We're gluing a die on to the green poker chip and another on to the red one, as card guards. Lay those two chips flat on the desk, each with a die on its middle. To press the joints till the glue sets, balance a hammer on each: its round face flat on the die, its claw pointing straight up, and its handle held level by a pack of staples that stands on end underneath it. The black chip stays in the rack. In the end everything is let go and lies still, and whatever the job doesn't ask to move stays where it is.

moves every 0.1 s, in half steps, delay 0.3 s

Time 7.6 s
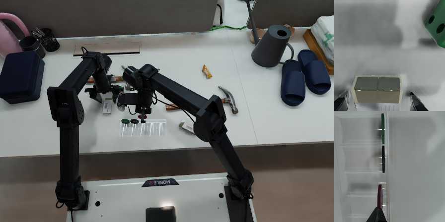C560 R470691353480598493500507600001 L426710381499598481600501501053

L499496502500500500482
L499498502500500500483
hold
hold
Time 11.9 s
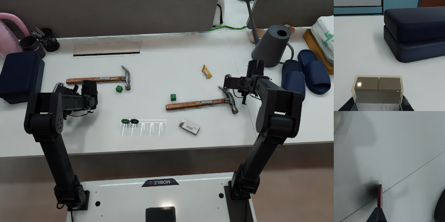C560 R586704399510583555515444581002 L368696375402518512512499599038

R500500494500500500512 L500500500500500500523
R499500492500500500521 L510480498498500493517
R498496493503500500513 L520462499498500487500
R496492486503500500507 L535440496497502479500
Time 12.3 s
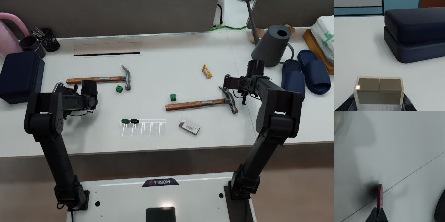C560 R586705398510583555515444582012 L368695374402518511511499599058

R496492480 L546438490497502473500
R495492475 L548462481482520481500
R495490472 L548488475468536494500
R494470476 L561508482456558502494
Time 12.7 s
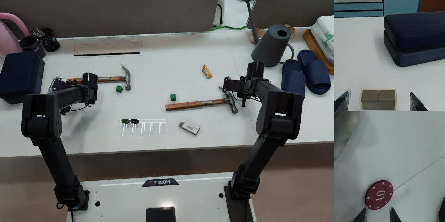C560 R586705396510583555515444582024 L372686375404524511512499599060

R496450480 L576510486451570505494
R483444474499502502500 L583510487448578508492
R471450467493504505500 L583510487448580508495
R440474450484508510508 L583512484445580508494
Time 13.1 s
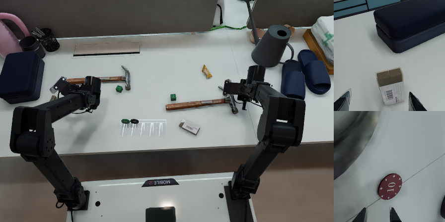C560 R585701391510582556515443581024 L384683368411532533540521589055

R422492437478514513508 L587512483445582508500
R406504426473516516510 L588516478445582508494
R407506421471518515506 L588520476444582509495
R407506418471520515509 L589522471443580511493
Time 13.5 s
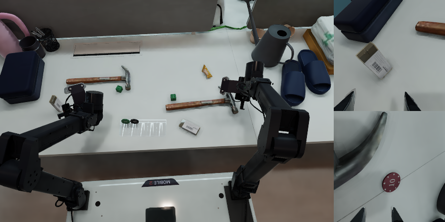C560 R577694385507585551519448583029 L396684364429541557570545556048

R408504420471520515507 L589522468444582509495
R407502421473520516509 L590522467442582508494
R408502423473520516506 L591518465444582507500
R405500423473520516509 L591518463444582507494
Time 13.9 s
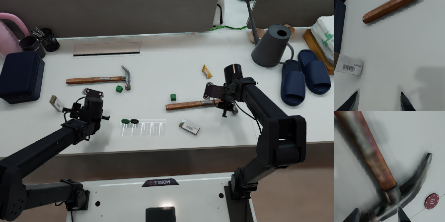C560 R557695371502593536530465589040 L411686359457559568580559500040

R403500423473518516507 L589518459444580507495
R409500428473518516509 L589520459442582508493
R419502432474518515506 L588520454442582508500
R444502451481514510505 L585518452444580507494
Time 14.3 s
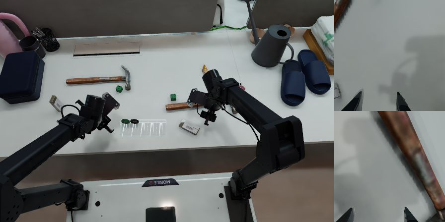C560 R538695358495598521541483590051 L426688354485579559563554444033

R462500464486510507500 L582516452445576505500
R483500483493506502500 L565512459458558503500
R497498492 L546508466467542501500
R503500497 L525504477480522499500
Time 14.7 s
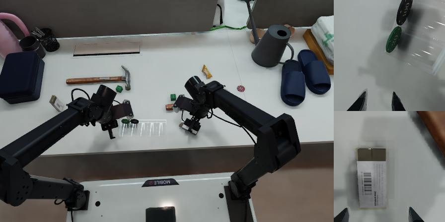C560 R524696347488599509548498588059 L441690348501594533523532408025

R503498497 L514502483488510495500
R503498497 L508500488494504495500
R503498497 L509500489494502495500
R503500497 L509500489494502495500
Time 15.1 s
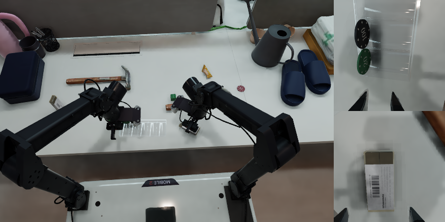C560 R522696346487599508550500587059 L447691345504598517500517401024

L508500491494500495500
L508500494
L505500497
hold
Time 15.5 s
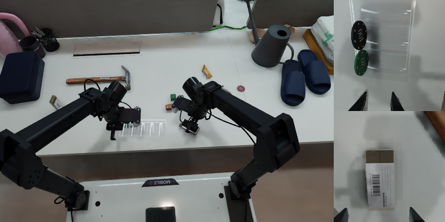C560 R522695346487599507550500587059 L448691344505599516499516401024

hold
hold
hold
R490512505492500488500 L501508514492500501500
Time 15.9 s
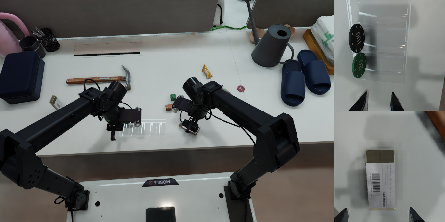C560 R522695346487599507550500587059 L448691343506599514499515401024

R480522511486500477500 L501514530483500501500
R471536515479500463500 L497526546470502501500
R471540515477502456500 L496530553463502500500
R482540508482502466500 L497534537470502501500
R494536500490502481500 L500532516483504501500
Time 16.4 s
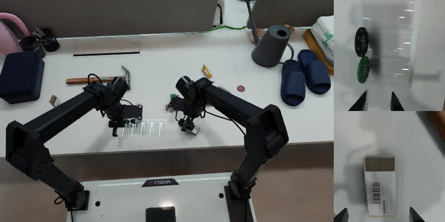C560 R519698348497600500550501587059 L449693348506600507500507400024

R505532497497500492500 L503528500493504499500
R507534498 L501528498
R506522500 L500518497
R504510501 L498510499
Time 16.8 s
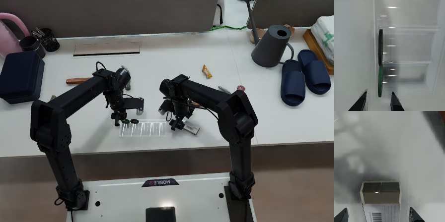C560 R515706349514599490550501586059 L449700355505600492500492400024

R502502501501500498460 L500502500500500500476
R503500500501500498460 L498502499500502500476
R503500500500500500473 L498502499500502500490
R503500500498500499483
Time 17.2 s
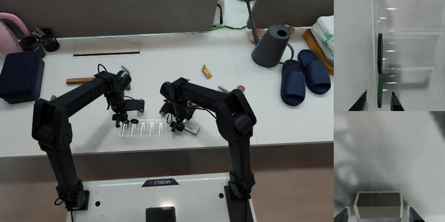C560 R516710349514599491550501586053 L449702354506599491500491400017

R503500500500500500483
R503500500500500500483
hold
hold
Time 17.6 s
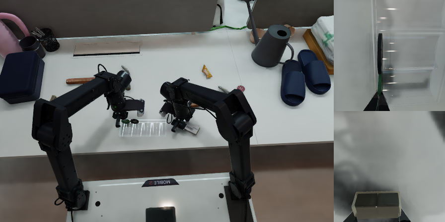C560 R516710349514599491551501586038 L449702354506599491499491400002

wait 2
R496480502 L499478502
R493458502 L499454504
R492446503 L499438504
R493444502 L497436503
R496464499 L498456499
R498482499 L497478497
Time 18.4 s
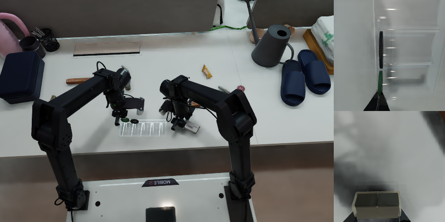C560 R515706350515598491551501586038 L449698355506599491499491400002

R498494499 L497492497
R497494500 L500492500
R497494500 L500492500
R497494500 L500492500
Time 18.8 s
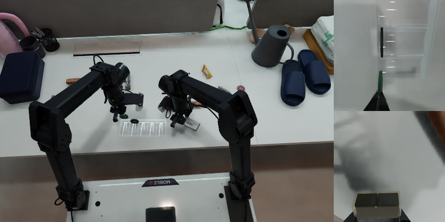C560 R515700350515598490550501586038 L449692355506599491499491400002

R497496500 L500492500
L500494500
hold
hold
